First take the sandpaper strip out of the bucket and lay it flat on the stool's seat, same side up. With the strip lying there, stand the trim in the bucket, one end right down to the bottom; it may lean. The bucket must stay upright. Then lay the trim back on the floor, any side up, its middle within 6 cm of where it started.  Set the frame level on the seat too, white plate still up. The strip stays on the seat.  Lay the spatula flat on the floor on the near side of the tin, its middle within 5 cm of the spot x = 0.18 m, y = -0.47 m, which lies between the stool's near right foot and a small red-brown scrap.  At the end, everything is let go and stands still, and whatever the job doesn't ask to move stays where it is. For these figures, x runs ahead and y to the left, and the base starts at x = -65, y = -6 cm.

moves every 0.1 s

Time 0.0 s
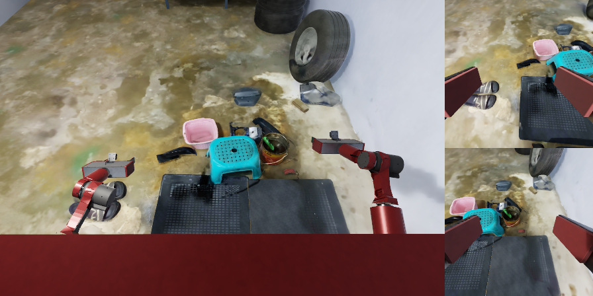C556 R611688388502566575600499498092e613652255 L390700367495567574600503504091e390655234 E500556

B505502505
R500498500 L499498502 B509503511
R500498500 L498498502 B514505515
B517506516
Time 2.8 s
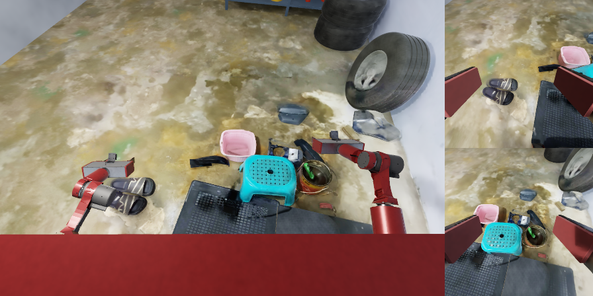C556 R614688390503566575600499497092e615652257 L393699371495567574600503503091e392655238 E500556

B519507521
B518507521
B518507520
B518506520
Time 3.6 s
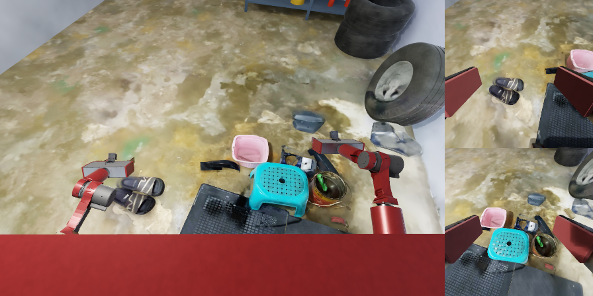C556 R608687393503566575600499497092e610651260 L387699372495567574600503504091e387654240 E500556

B519507520
B519506520
B519506520
B518506521
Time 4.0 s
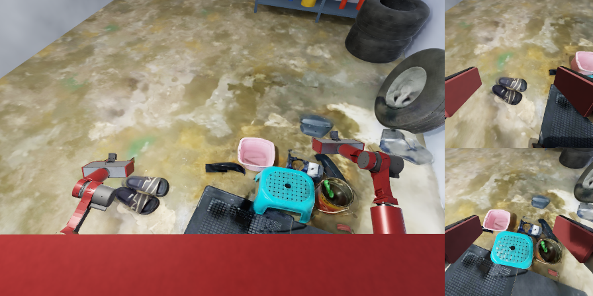C557 R606690387504566575600499496092e606654254 L385701369496567574600503503091e383656236 E500556

B518506521
B518507520
B518507520
B518507520
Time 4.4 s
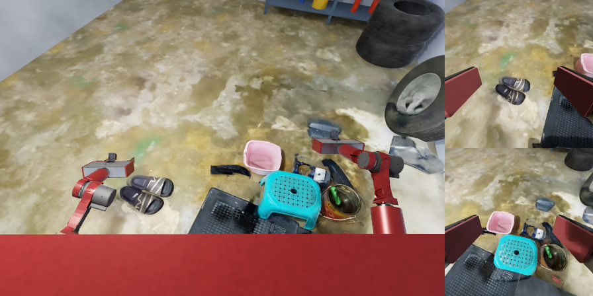C556 R609689389503566575600499497092e610652256 L388700370495567574600503503091e387655237 E500556

B518506520
B518506520
B519506520
B519506521
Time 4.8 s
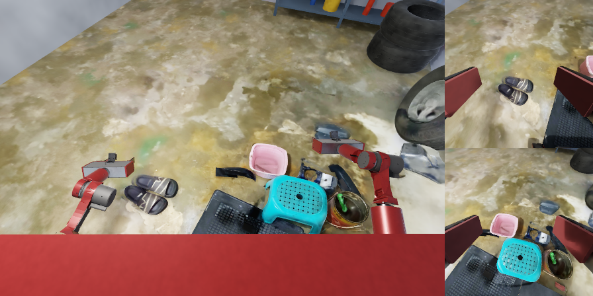C556 R612686388502566575600499498092e614650255 L391697367494567574600503504091e391652234 E500556

B519506521
B519506520
B518507520
B518507520
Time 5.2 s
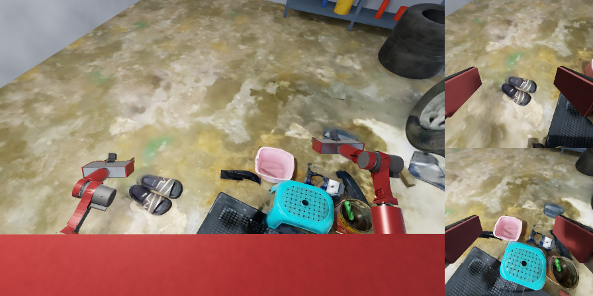C555 R609687386503566575600499497092e610651253 L388699367495567574600503503091e387654234 E500556

B518507520
B518506520
B519506521
B519506521
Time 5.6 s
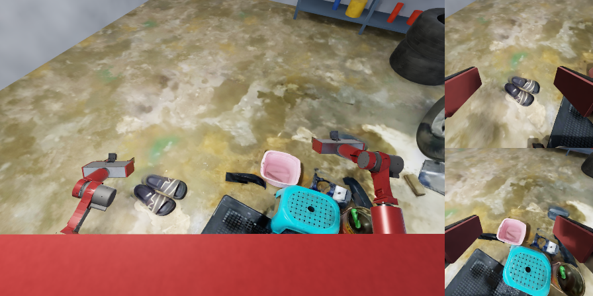C556 R611688389503566575600499497092e612652256 L390700369495567574600503504091e389655236 E500556

B519506520
B518506520
B518506520
B518506520
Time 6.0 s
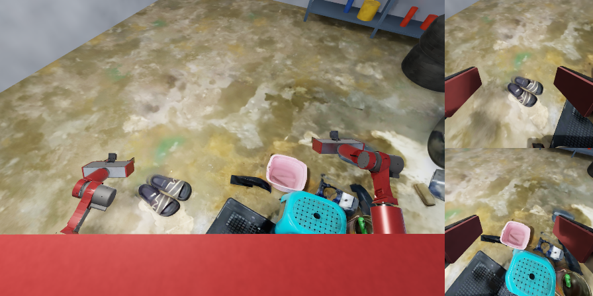C556 R606685387502566575600499498092e609649254 L385697365494567574600503505091e386652232 E500556

B518506520
B518506520
B519506520
B519506520
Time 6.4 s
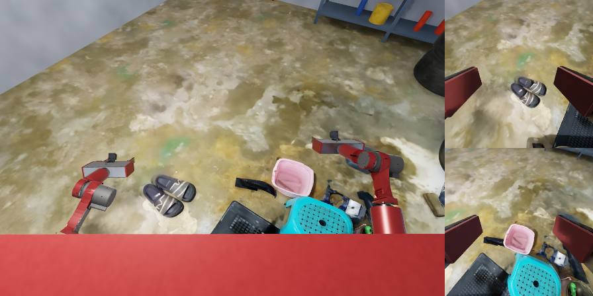C557 R610689388503566575600499497092e612653255 L389700367495567574600503504091e389656234 E500556

B519506521
B518507521
B518507520
B518506520
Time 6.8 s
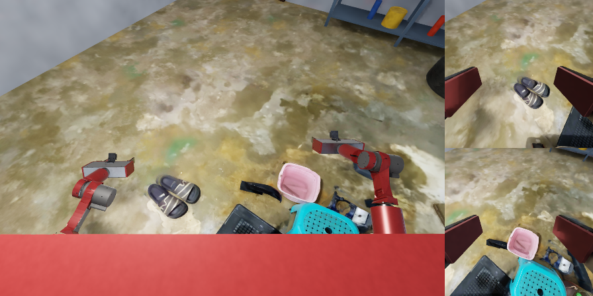C556 R609688387503566575600499497092e610652255 L388699367495567574600503504091e387655234 E500556

B518506520
B519506520
B519506520
B519506521
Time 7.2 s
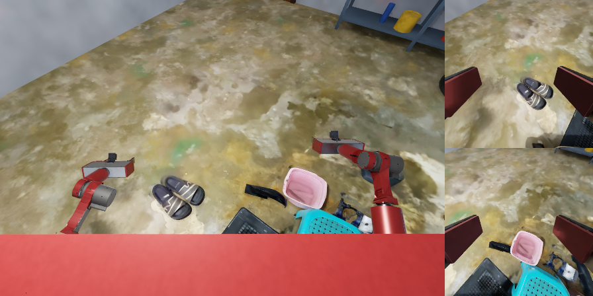C556 R610689388503566575600499497092e611653255 L389700369495567574600503503091e388656236 E500556

B519506521
B518506520
B518506520
B518506520
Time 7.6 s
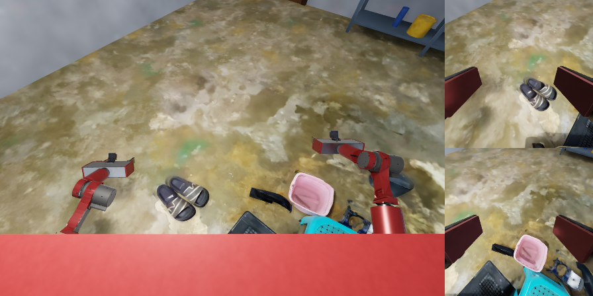C556 R613693392503566575600499497092e614656259 L391704371495567574600503504091e391659238 E500556

B518506520
B519506520
B519506521
B519506520
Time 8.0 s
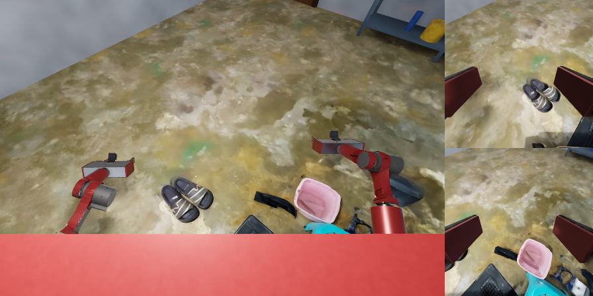C556 R612690389503566575600499497092e614654256 L391701368495567574600503504091e391657235 E500556

B518506520
B518502515
B517498510
B516494505
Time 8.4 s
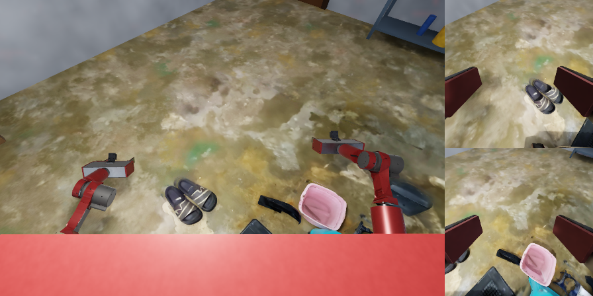C556 R610689386502566575600499498092e613653254 L389701364494567574600503505091e390656231 E500556

B516491502
B516490501
B516490501
B516490501
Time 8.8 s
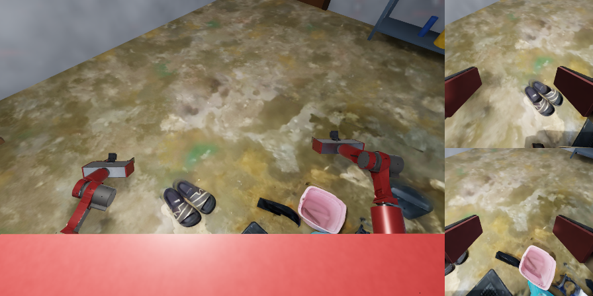C555 R608688387504566575600499496092e608652255 L387700371496567574600503502091e385655238 E500556

B516491500
B516491500
B516491500
B516491500
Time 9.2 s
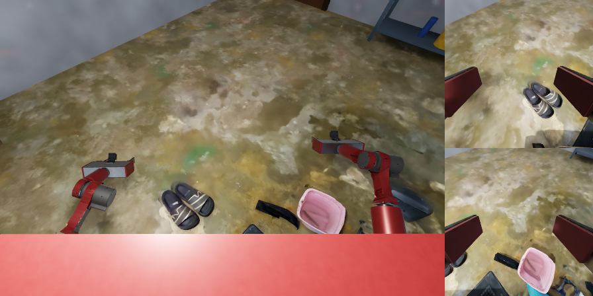C556 R612688390503566575600499497092e613652257 L391699369495567574600503504091e391654237 E500556

B516490500
B516490500
B516490500
B516491500
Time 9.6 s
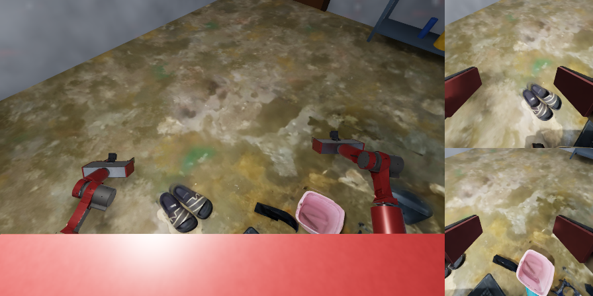C556 R610687388503566575600499496092e610650255 L389698370496567574600503503091e387653237 E500556

B516491500
B516491500
B516491500
B512493500
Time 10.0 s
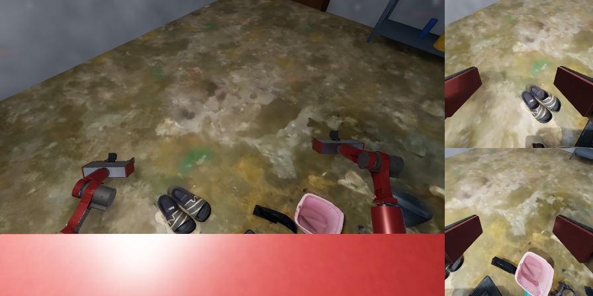C557 R614690388502566575600499498092e616654255 L393701366494567574600503504091e393657233 E500556

B508496500
hold
hold
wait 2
R503504500499500499500e500499502
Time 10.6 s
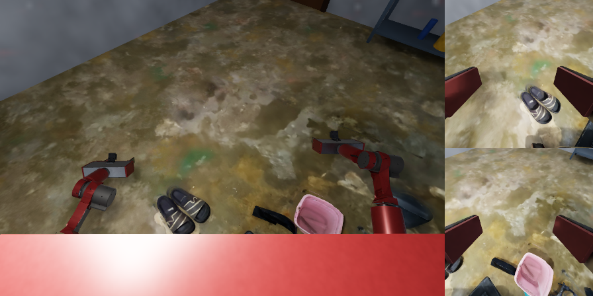C556 R613688388503566575600499497092e614652255 L391700369495567574600503504091e391655236 E500556

R511516499496499497500e501499505
R522533497491498494500e503497509
R531545493488497491500e505496513
R537555487485495490500e506495515
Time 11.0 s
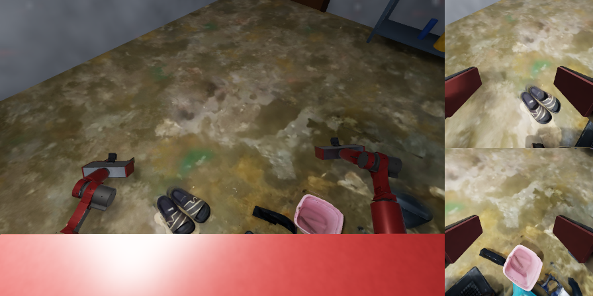C556 R623705386507576564599488503092e615651260 L391700369495567574600503504091e391655236 E500556

R539563480481493491500e507493519
R538565473479492492500e508492521
R534564466479490493500e509491521
R527562459478488495500e509491520
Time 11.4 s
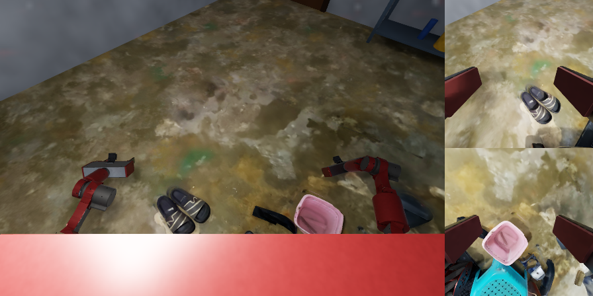C556 R637730375510590542596480521092e618648267 L391700369495567574600503504091e391655236 E500556

R519557453478488498500e508490520
R512549452480488500500e508490519
R505541454482488502500e508490517
R499532457484488504500e507491515
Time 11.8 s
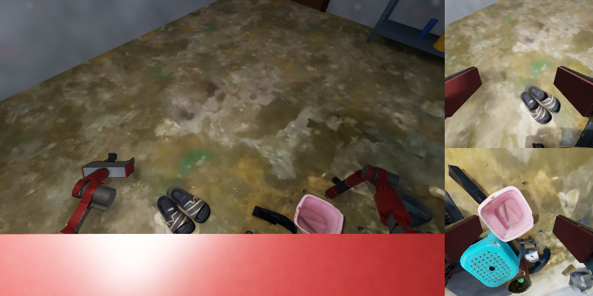C556 R642754352504599511588491547092e622643276 L391700369495567574600503504091e391655236 E500556

R495524463487490504500e505493512
R495515473491493503500e503495507
R496508484495496502500e502497503
R498503495e500499501
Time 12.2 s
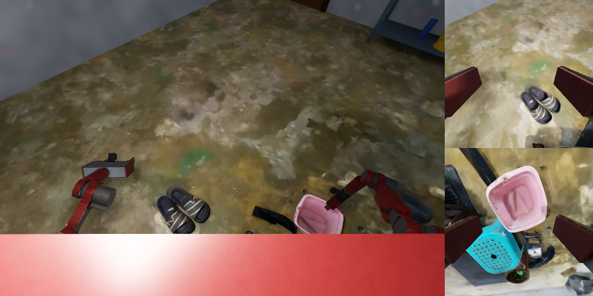C556 R640760342500600500583500555092e624641280 L391700369495567574600503504091e391655236 E500556

hold
hold
hold
hold
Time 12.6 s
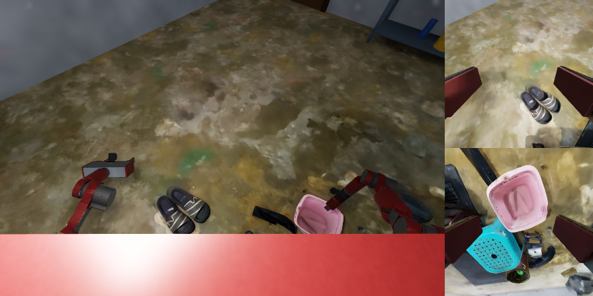C556 R640760342500600500583501555092e624641281 L391700369495567574600503504091e391655236 E500556

R500505500500500500490
R500511500500500500490
R500513501
R501513501
